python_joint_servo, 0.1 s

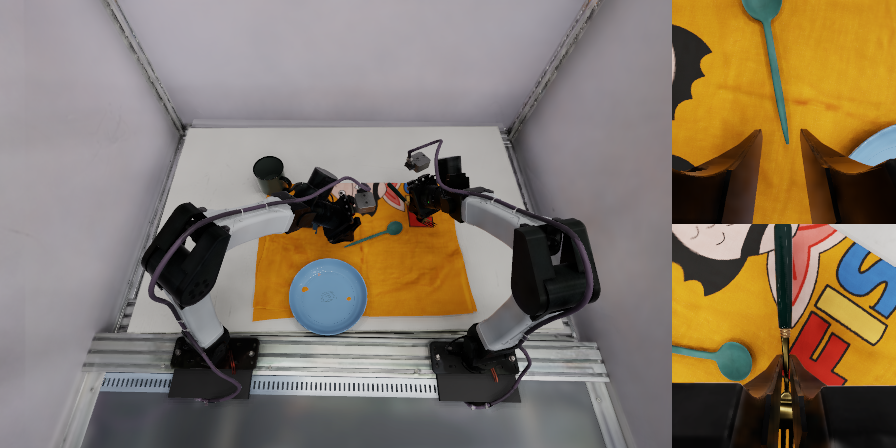R joints 12 96 56 -10 -15 -14, 388 -187 68, 56 38 -74, 53 -85 -3, 7. L joints -38 103 63 -8 30 26, 301 -13 75, 14 -73 -67, -97 -22 4, 33. Camera -111 16 850, 49 1 -87, 2 -100 0
right.servo_j([0.218, 1.673, 0.976, -0.168, -0.258, -0.244])
right.gripper.move(0.007)
left.servo_j([-0.661, 1.792, 1.102, -0.147, 0.515, 0.458])
left.gripper.move(0.033)

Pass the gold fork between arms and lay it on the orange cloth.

right.servo_j([0.266, 1.672, 0.928, -0.028, -0.012, 0.000])
right.gripper.move(0.000)
left.servo_j([-0.705, 1.775, 1.043, -0.057, 0.382, 0.355])
